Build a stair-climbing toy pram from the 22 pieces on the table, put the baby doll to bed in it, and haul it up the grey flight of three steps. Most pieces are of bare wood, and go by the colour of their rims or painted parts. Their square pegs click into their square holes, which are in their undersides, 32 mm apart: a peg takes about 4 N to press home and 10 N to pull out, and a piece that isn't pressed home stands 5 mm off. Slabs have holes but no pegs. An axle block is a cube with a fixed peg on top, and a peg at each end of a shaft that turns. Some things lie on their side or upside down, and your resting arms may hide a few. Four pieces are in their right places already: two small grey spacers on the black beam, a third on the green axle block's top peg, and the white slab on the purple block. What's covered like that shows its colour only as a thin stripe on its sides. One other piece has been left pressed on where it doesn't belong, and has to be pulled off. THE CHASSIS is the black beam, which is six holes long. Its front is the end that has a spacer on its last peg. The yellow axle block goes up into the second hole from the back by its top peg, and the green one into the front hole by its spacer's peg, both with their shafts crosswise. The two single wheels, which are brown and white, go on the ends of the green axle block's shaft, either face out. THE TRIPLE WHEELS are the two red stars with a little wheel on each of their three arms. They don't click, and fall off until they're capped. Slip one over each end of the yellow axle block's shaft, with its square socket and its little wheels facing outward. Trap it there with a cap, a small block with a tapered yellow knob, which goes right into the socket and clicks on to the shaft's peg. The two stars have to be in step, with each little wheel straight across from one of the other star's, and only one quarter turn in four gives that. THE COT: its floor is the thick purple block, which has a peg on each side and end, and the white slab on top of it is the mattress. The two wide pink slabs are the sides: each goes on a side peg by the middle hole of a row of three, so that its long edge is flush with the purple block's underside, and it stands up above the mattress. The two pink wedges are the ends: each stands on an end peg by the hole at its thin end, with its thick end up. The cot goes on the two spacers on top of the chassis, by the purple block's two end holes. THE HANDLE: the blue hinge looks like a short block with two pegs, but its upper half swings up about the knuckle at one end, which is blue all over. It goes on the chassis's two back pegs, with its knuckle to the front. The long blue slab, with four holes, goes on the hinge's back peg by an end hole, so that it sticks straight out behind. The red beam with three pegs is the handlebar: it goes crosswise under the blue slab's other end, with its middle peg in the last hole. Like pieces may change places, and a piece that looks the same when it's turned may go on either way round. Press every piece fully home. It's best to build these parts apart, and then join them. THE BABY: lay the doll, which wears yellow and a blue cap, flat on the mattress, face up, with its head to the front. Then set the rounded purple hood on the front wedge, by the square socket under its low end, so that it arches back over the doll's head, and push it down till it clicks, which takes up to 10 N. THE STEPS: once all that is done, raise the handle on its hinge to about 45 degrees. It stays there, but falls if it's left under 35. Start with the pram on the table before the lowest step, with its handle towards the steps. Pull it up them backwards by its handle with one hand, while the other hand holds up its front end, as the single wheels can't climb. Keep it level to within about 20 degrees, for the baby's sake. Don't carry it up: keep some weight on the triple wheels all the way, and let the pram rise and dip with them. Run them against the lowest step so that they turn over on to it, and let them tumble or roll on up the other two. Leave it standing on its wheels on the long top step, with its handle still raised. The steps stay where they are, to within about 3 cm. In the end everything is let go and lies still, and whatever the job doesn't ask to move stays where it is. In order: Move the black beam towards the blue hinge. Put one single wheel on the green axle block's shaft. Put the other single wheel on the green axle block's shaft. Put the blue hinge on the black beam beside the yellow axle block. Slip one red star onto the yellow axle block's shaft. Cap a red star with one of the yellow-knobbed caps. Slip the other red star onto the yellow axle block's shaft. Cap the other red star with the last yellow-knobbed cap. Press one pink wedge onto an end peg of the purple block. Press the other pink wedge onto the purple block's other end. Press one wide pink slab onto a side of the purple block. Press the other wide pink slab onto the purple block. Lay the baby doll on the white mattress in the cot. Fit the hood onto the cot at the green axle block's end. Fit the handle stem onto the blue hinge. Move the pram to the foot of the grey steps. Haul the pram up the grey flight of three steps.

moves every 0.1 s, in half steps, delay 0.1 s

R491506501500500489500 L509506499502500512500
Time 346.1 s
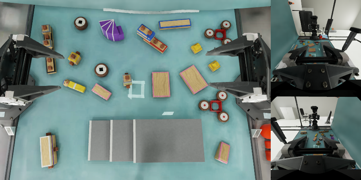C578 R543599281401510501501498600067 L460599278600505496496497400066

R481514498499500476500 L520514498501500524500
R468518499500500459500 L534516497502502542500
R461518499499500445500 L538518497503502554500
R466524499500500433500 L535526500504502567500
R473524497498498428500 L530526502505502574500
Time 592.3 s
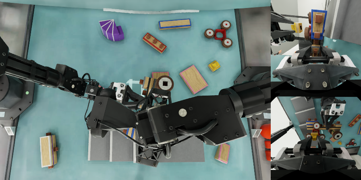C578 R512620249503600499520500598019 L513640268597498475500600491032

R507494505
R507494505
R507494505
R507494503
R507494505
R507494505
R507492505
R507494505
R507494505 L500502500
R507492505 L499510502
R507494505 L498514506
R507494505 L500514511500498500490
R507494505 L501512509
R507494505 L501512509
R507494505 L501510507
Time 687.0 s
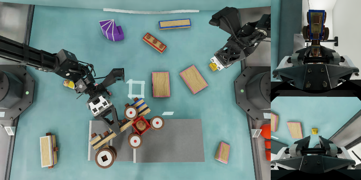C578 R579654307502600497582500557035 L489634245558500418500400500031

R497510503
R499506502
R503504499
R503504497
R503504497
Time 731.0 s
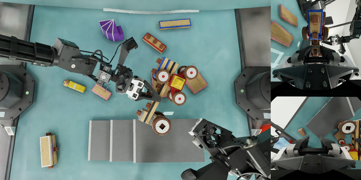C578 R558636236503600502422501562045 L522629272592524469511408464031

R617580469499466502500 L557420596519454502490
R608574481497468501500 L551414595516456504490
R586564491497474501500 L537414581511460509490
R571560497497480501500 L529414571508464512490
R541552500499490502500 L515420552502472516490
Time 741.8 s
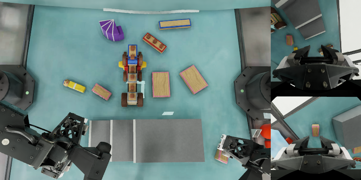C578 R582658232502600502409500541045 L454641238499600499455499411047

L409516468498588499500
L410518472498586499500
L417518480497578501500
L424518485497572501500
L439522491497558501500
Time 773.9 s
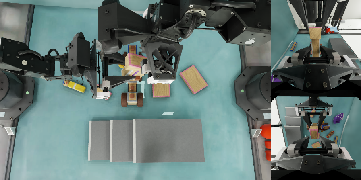C578 R508604287480598500494499600042 L502621286597523504503502400031

R550462449496528490500 L495490543513492499490
R530486439497532488500 L483488582524486499490
R505506441497536486500 L474484608533482499490
R471526461498530488500 L460478629541478500490
R445544481498522490500 L450478637547478502490
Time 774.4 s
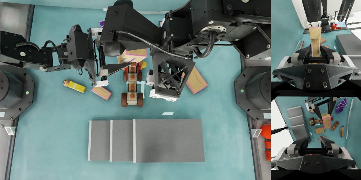C578 R513601278488599501518501598042 L498623300595526515510519402031

R433552493499514493500 L439476637548476505490
R431552499498514495500 L429478635549476508490
R432554502498512495500 L423480626547476511490
R435556505498514495500 L418480622547476513490
R439558506499514497500 L422480606542478514490
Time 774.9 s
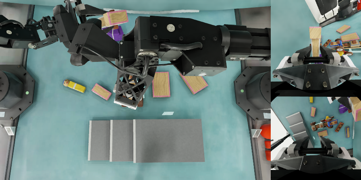C578 R498614277495600500531501595042 L481623332587526542521558422031

R440560507499514497500 L424484592537480516490
R443560506499512497500 L435484572529482513490
R444562509499512497500 L442484560526484511490
R449566509499512497500 L454486546519488506490
R452564510499512497500 L465486535514490504490
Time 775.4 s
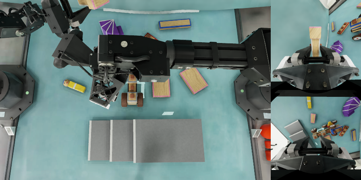C578 R486629278498600500540501592042 L467623348578526558519577439031

R454566511499514497500 L480484522509494499490
R457566508499512497500 L493484512505498498490
R463570510499512497500 L498486506
R466566507498512499500 L500486504
R470562509498512499500 L499486508501496494490
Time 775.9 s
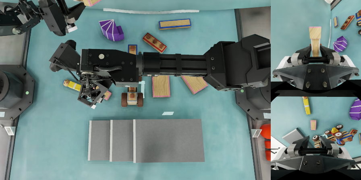C578 R477646280502600499548500588042 L464623349576525559518580442031

R475556507498510499500 L499488506
R482544507500508500500 L499486506
R488536503 L501486503
R493524501 L501488503
R496518500 L500486504
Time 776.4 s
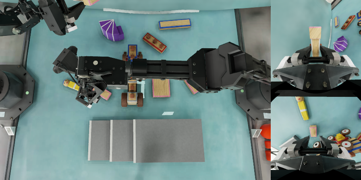C578 R474657281502600498552501585042 L464623350576525560519579442031

R501512503 L501488503
R504504502 L501486503
R504502502 L500484504
R504496502 L500486504
R503496503 L501486503
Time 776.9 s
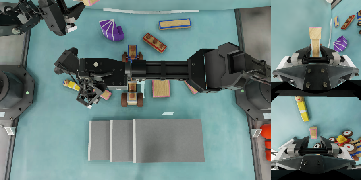C578 R474659281502600498552501585042 L464623350576525560519579442031

R502496501 L502486505
R503494503 L503484503
R502494501 L503484503
R502494501 L503484503
R502496501 L502486505
R502494501 L500486504
R503494503 L503486503
R502494501 L502484505
R501494503 L500486504
R503496499 L500484504
R503496503 L503486503
R502494501 L502486505
R503504497500498500500 L502484505
R505514493 L503486503
R508518491501496503500 L501486503
R509516484503494503500 L502484505
R504504486502496505500 L502486505
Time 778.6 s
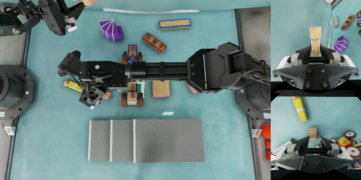C578 R475666280503600498552500585043 L464623350576525560519579442031

R500498489502496505500 L502486505
R499496493500496504500 L502484505
R498498495 L503486503
R498494495 L502484505
R502492496 L503484503
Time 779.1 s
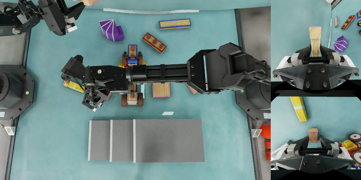C578 R475669280502600498551500586043 L464623350576525560519579442031

R502490494 L503484503
R503490493 L503486503
R502490494 L503486503
R502490494 L502486505
R502490494 L502486505
R502488494 L502484505
R502490494 L501486503
R502490494 L502486505
R502490494 L503486503
R502492494 L502486505
R502492494 L503484503
R502492494 L503486503
R500494496 L503484503
R501492494 L503484503
R501488492 L502484505
R501488492 L502484505
R502488494 L503484503
R502488494 L503486503
R501488492 L501486503
R501488492 L503486503
R501490492 L502486505
R503490493 L502486505
R501488492 L503486503
R502488494 L502484505
R501488494 L503484503
R502488494 L502484505
R502488494 L502486505
R502488494 L503486503
R501488494501498503460 L503484503
R500488496501498503460 L503486503
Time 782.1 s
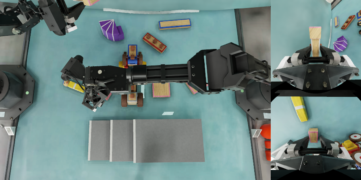C578 R475669280502600499551500586031 L464623350576525560519579442031

R501488494499498502470 L503486503
R501490492499498502470 L503484503
R501488494499498502470 L502486505
R501490494 L502486505
R501486494 L503486503
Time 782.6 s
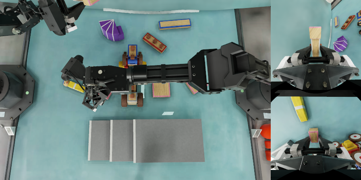C578 R475669280501600499551500586031 L464623350576525560519579442031

R501490494 L502486505
R501488494 L502486505
R502490494 L502486505
R501488494 L500486504
R501488494 L503484503
R501488494 L503486503
R501488494 L503486503
R501486494 L503486503
R501488494 L503486503
R501488494 L503486503
R500488496 L503486503
R501464494 L503488503
R502442494 L502488505
R510396491500494504490 L513486495510506502490
R516358487501490509490 L523486486519514510490
R537332485502486512490 L540486472534524521490
R559334484502484510490 L557484459547534527490
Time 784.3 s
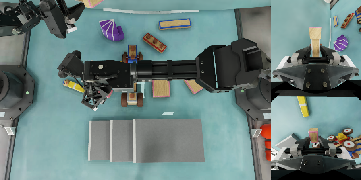C578 R479652279502600499547500588031 L466622348578525558508587451031

R576342485503482508490 L568484446557540531490
R586348487503482508490 L573482442561544530490
R599362488502480505490 L573484435564544529490
R606368491502482505490 L569484434566544528490
R608376500503478508490 L567486430568544524490
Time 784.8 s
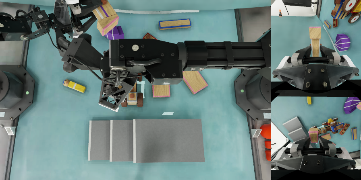C578 R495623276498600500536501593031 L478621337587525543475597494031

R609380509502476510490 L565484428569544523490
R581390534501472513490 L563484424570544519490
R553398553500472515490 L560486421571544517490
R525420569502476516490 L554486419571544513490
R507434570502478516490 L552486418571544511490
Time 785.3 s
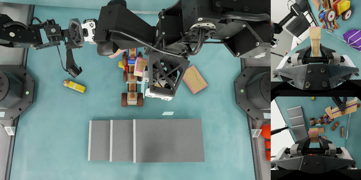C578 R513599281488599500514502599030 L490620321594524525465575556031

R495470543502486512490 L549484415571544506490
R491500520501494507490 L546486413572544505490
R491510505 L542488418566540502490
R495510502 L535488422559536499490
R499504502 L529486436549530497490
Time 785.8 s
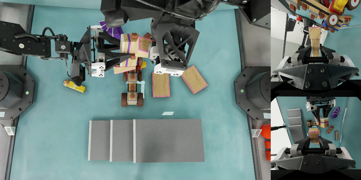C578 R513594288482598500506501600030 L499618303597524506487529595031

L525486446541526496490
R499504502 L522486459531520494490
L516488468524514495490
L513486479513508495490
L511484489506504496490
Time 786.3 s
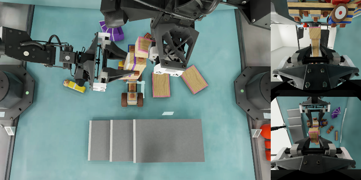C578 R512594289482598500506501600030 L502618292597523496503502600031

L510486498
L509486499
L509486499
L509486499
L509486499
L509486499
L509488499
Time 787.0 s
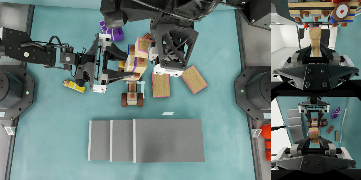C578 R512595289482598500505501600030 L503617292597523496504501600031

L506494501
L503496499
L503496499
L503496499
L503496499
L503496499
hold
L501496498
L501496498
L502496501
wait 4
R478528501496504494490
R454554502492508488490
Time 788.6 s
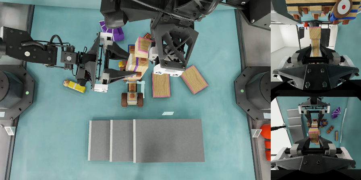C578 R512595288483598499505501600030 L504616292597522496504500600031

R458546502495506491490
R477520503497504497490
R489498500
R492494499
R493496497
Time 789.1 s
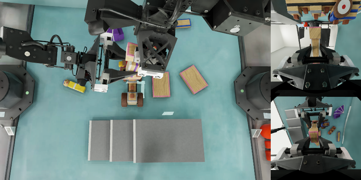C578 R507602289488599497508504600030 L504616292597522496504500600031

R493494501
R492494499
R494494499
R494496498
R494496498
R496496498
R494496498
R494496498
R496496498
R496496500
R496496500
R494496498
R494496499
R496496500
R496496500
R494494498
R496496498
R494496498
R492498499
R492502499499504502490
R491504496
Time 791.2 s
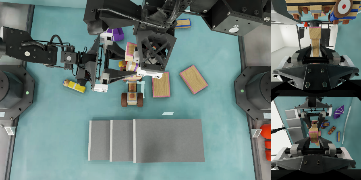C578 R507602289488599497508504600030 L504616292598522496504500600031

R492500499
R494504498
R494508498
R496506498
R499504497
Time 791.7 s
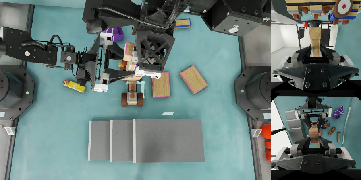C578 R506602289486599497509504600030 L504616292598522496504500600031

R498506499
R498506499
R498506499
R498502499
R499504497
R496504498
R498504499
R498506499
R498506499
R499504497
R499504497
R498502499
R499504497
R498504499
R499504497
R498502499
R499504497
hold
R496504498
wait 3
R498502499
R498502499
hold
hold
R499500497
R499504497
R498506499
R499508497
R499510497
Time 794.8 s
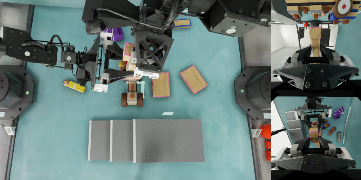C578 R506603289486599497510504599030 L504616292598522496504500600031

R499510497
R501510498499496497490
R501512498499494497490
R501510498499500497490
R500510500498506499490
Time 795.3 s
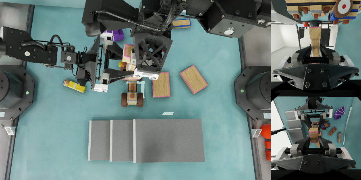C578 R506604289487599496508505600030 L504616292598522496504500600031

R500508500500502500490
R500508500502494501490
R501508498500496500490
R503506499 L499496497
R503506499
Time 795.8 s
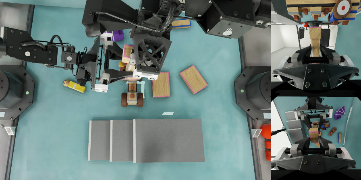C578 R505605289486599496509505599030 L504617292597523496504500600031

R502504501 L500496500
R503504499 L501494498
R503504499 L501494498
R503504499
R503504499 L500494500
R504504502 L500496500
R503504499 L500496500
L501494498
R502504501 L500494500
L500492500
L500494500
R500504500 L500494500
L500494500
L500492500
L500494500
R500504500 L500496500
L500494500
L500494500
R500502500501502498490 L500494500
R502504501 L500494500
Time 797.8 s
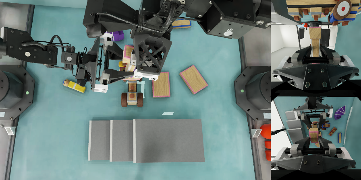C578 R506605289486599496509505599030 L504617292597523496504501600031

R501504503 L500494500
R500504500 L500494500
R500506500500504500490 L500494500
R498506499500508500490 L500496500
R497504501502500501490 L500496500
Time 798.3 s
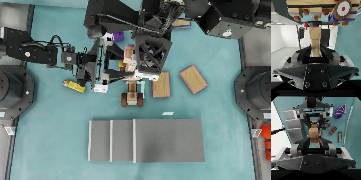C578 R506606289487599496509505599030 L504617292597523496504501600031

R498504499502492501490 L502492501
R498504499502500501490 L502494501
R497502501499510502490 L502496501
R497500501500508500490
R498500499502500501490 L502494501
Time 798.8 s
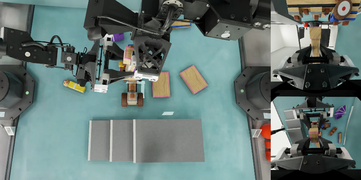C578 R506607289488599496509505600030 L504617292597522496504501600031

L502496501
L502494501
L501494503
L500496500
hold
L502494501
L499496502
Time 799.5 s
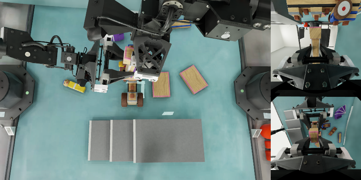C578 R506607289488599497508504600030 L504617292597522496504501600031

L500496500
L500494500
L500494500
L502496501
hold
L499496502
R499500502499502502514 L502494501
R498500499499502502508 L500494500
R500498500499500502505 L500496500
R503496499
R505496498
R504496500
